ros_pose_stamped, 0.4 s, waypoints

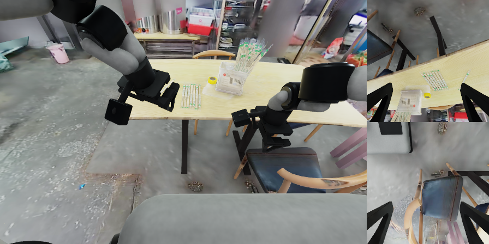R 356 -192 84, 3 -2 -100, 100 -2 3, 89. L 377 127 209, 30 -17 -94, 47 88 -1, 90. Base. Camera 64 58 458, 69 -1 -72, 0 -100 0
right_pose: {position: {x: 0.3563, y: -0.1918, z: 0.0836}, orientation: {x: 0.713, y: 0.701, z: 0.004, w: 0.017}}
right_gripper: {position: 0.0890}
left_pose: {position: {x: 0.3774, y: 0.1271, z: 0.2089}, orientation: {x: 0.240, y: 0.955, z: -0.046, w: 0.168}}
left_gripper: {position: 0.0895}
base: {forward: 0.0000, left: 0.0000, turn_left: 0.000}

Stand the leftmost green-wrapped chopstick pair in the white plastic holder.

right_pose: {position: {x: 0.3566, y: -0.1923, z: 0.0836}, orientation: {x: 0.713, y: 0.701, z: 0.001, w: 0.014}}
right_gripper: {position: 0.0889}
left_pose: {position: {x: 0.3770, y: 0.1270, z: 0.2086}, orientation: {x: 0.243, y: 0.954, z: -0.047, w: 0.168}}
left_gripper: {position: 0.0892}
base: {forward: 0.0195, left: 0.0000, turn_left: 0.000}
